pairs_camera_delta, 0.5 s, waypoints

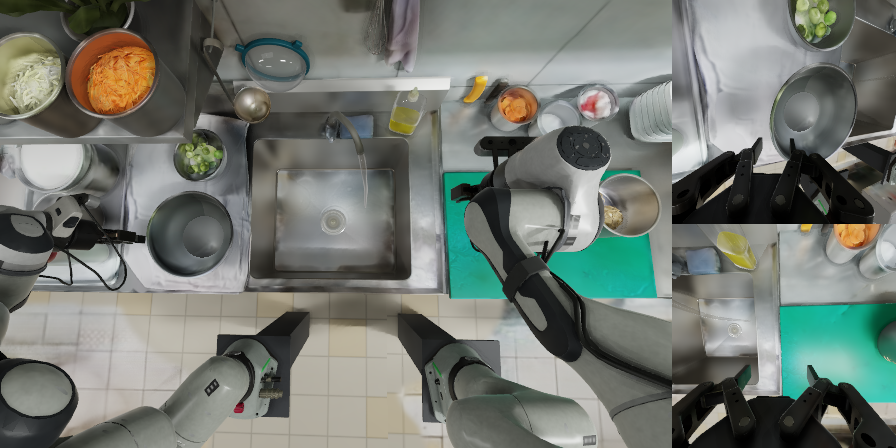R 339 -59 775, 4 12 99, 100 1 -4, 88. L -562 44 897, 41 14 90, 91 -7 -40, 47. Camera 1018, -5 -12 -99

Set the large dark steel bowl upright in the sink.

R: position x=+0 y=+0 z=+0 grip=-1 | L: position x=-4 y=-16 z=+9 rotation rx=+2.0 ry=+0.5 rz=+0.9 grip=-1
